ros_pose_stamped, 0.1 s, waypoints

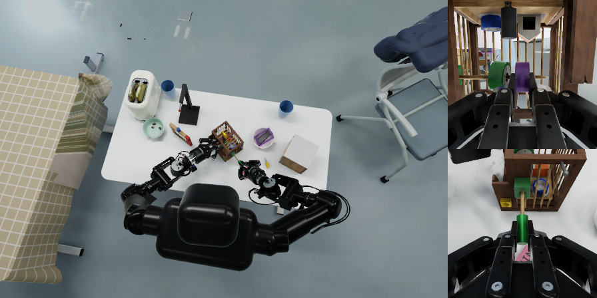R 330 -105 101, 48 52 -70, 73 -69 -1, 14. L 430 26 99, 69 -67 -26, 69 72 0, 16. Camera 10 -71 1444, 28 5 -96, 14 -99 -1
right_pose: {position: {x: 0.3296, y: -0.1052, z: 0.1013}, orientation: {x: -0.848, y: -0.365, z: -0.352, w: 0.155}}
right_gripper: {position: 0.0145}
left_pose: {position: {x: 0.4304, y: 0.0261, z: 0.0985}, orientation: {x: 0.297, y: 0.736, z: -0.228, w: 0.564}}
left_gripper: {position: 0.0164}

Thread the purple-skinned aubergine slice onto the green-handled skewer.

right_pose: {position: {x: 0.3330, y: -0.1043, z: 0.1016}, orientation: {x: -0.850, y: -0.361, z: -0.353, w: 0.148}}
right_gripper: {position: 0.0000}
left_pose: {position: {x: 0.4303, y: 0.0257, z: 0.0989}, orientation: {x: 0.294, y: 0.738, z: -0.229, w: 0.563}}
left_gripper: {position: 0.0148}
